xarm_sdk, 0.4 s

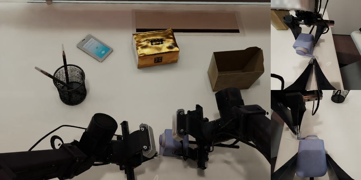R 342 -120 50, -1 71 -71, 100 -2 -3, 57. L 297 -55 61, 15 -86 -48, -98 -17 1, 5. Camera 27 4 866, 50 0 -87, 5 -100 3
right.set_servo_cartesian([342.1, -120.1, 50.4, -177.6, -45.1, 87.2])
right.set_gripper_position(552)
left.set_servo_cartesian([296.5, -54.9, 60.8, 178.6, -61.0, -78.8])
left.set_gripper_position(48)

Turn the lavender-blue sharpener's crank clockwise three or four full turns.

right.set_servo_cartesian([342.4, -120.1, 50.4, -177.7, -45.1, 87.3])
right.set_gripper_position(436)
left.set_servo_cartesian([300.0, -54.0, 44.8, 178.2, -61.1, -78.3])
left.set_gripper_position(45)
